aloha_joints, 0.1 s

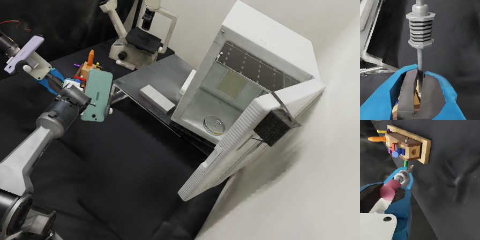R joints 22 64 -62 25 50 -163, 303 -35 246, 52 52 -67, -52 -42 -74, 26. L joints 0 85 -62 -59 57 -95, 376 45 146, 40 -73 -56, -83 -3 -55, 5. Camera -174 -509 867, 74 13 -66, 47 -80 37
[0.003, 1.481, -1.077, -1.026, 0.994, -1.666, 0.04, 0.385, 1.109, -1.077, 0.434, 0.867, -2.853, 0.18]

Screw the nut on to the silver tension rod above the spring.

[0.003, 1.481, -1.077, -1.026, 0.994, -1.666, 0.00, 0.415, 1.126, -1.047, 0.450, 0.789, -2.857, 0.06]
